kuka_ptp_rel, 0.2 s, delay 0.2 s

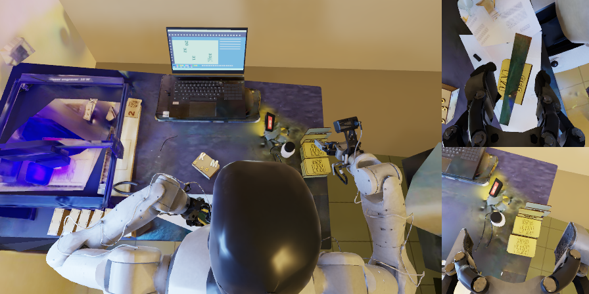R joints -85 -37 110 -126 -29 4 68, 455 -337 290, 79 23 -57, 28 -96 -1, 120. L joints 74 -36 -55 -135 36 -56 -67, 187 102 119, -16 -52 -84, -94 35 -4, 51. Camera 32 51 1195, 38 0 -93, 3 -100 1

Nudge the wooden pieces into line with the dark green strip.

L: PTP_REL {A1 -3.20, A2 -1.21, A3 4.41, A4 1.64, A5 1.66, A6 0.27, A7 1.72}
